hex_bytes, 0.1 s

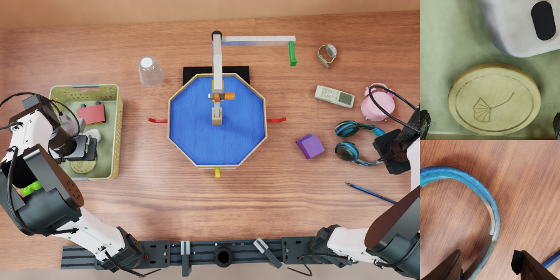R 478 808 219, 24 96 11, 37 1 -93, 45. L -398 858 231, 0 100 -9, 100 0 5, 93. Camera 895, -1 95 32, 100 1 0

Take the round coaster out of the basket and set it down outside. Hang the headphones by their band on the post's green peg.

7E88148547EF7E38028567FA8018147FC7F8800012
